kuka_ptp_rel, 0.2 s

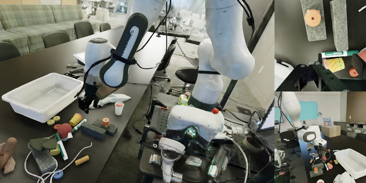R joints 27 25 -10 -137 4 168 27, 497 136 142, 12 -1 -99, 24 97 2, 54. Camera 181 675 644, 16 -84 -52, -95 -28 16

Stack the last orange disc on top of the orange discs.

PTP_REL {A1 -0.38, A2 2.90, A3 0.50, A4 5.94, A5 0.20, A6 -3.02, A7 -0.60}
GRIP(54.2)
